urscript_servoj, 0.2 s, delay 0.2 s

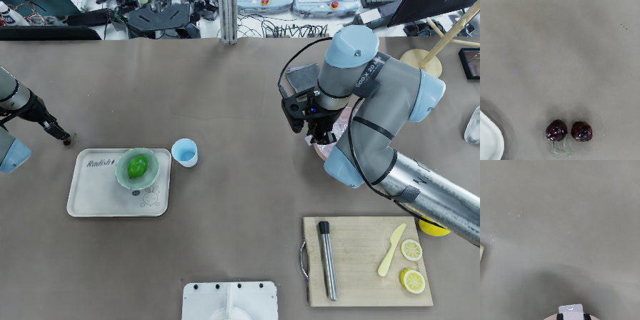R joints 45 -57 101 -104 122 -54, 495 -238 168, -8 -4 -100, 96 28 -9, 20. L joints -60 -107 -79 -112 -128 -173, 585 531 65, 0 0 -100, 73 69 0, 76. Camera 198 -31 823, 34 -1 -94, -2 -100 0
servoj([0.7916, -0.9945, 1.7624, -1.8147, 2.1326, -0.9451]) # right
rq_move(196) # right
servoj([-1.0438, -1.8674, -1.3850, -1.9487, -2.2282, -3.0229]) # left
rq_move(34) # left

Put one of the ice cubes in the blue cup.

servoj([0.7905, -0.9864, 1.7693, -1.8202, 2.1331, -0.9306]) # right
rq_move(255) # right
